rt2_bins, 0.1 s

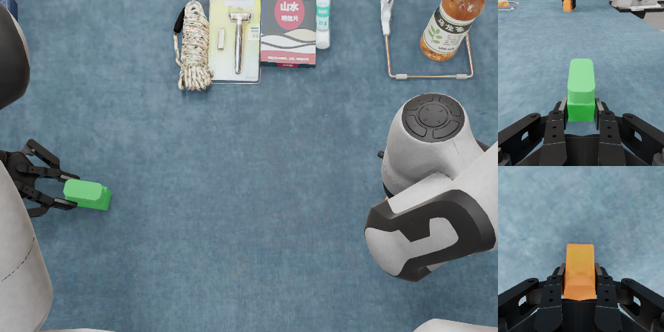R 276 -213 26, -7 -12 -99, -88 48 1, 29. L 291 329 28, -11 -86 -50, -99 12 0, 29. Camera 24 27 1001, 31 1 -95, 2 -100 0

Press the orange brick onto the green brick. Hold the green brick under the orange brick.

0 130 132 135 128 127 132 254 127 119 133 128 128 131 253
